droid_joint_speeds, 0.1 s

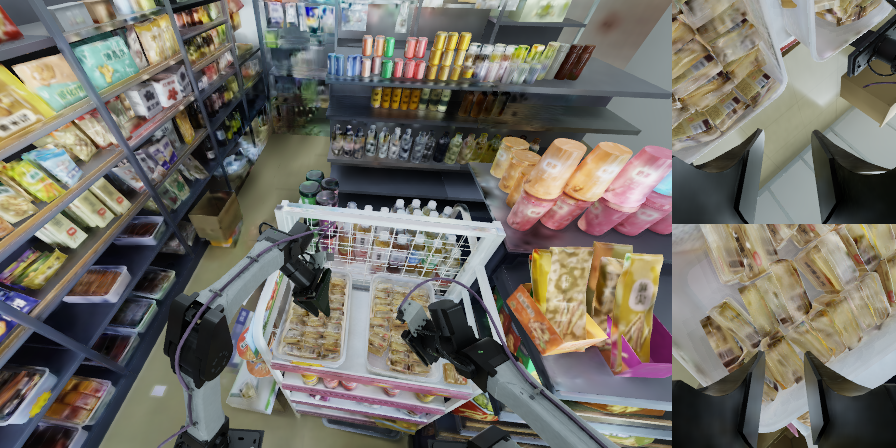R joints 26 63 39 -30 -7 -23, 237 -188 123, 48 36 -80, 74 -66 14, 32. L joints -22 112 101 -74 38 -6, 284 76 198, -18 -60 -78, -25 -74 62, 39. Camera -41 31 869, 70 2 -72, 4 -100 1

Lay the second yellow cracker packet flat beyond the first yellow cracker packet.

[0.25, 0.70, 0.29, 0.13, -0.21, -0.34, 0.64, 0.00, 0.00, 0.00, 0.00, 0.00, 0.00, 0.54]
